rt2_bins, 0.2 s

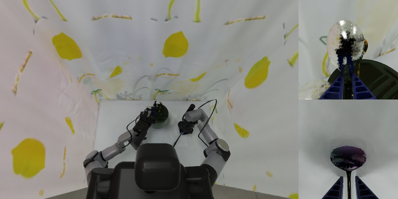R 333 -268 13, -17 12 -98, -58 -81 0, 19. L 459 -40 235, 83 -49 -26, -49 -87 7, 15. Camera 54 6 1299, 41 -1 -91, -1 -100 1

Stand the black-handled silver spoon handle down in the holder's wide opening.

0 129 127 126 128 128 127 207 128 128 124 127 131 129 255
